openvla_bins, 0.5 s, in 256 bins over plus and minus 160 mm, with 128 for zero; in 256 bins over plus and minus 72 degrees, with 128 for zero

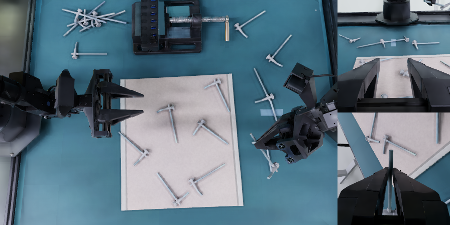R 196 63 618, -67 36 65, 50 -43 75, 3. L -69 -20 665, 100 -2 -1, 2 98 -20, 30. Camera 784, -3 -22 -97

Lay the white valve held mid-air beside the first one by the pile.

61 86 120 182 71 126 0 132 128 129 128 129 128 109
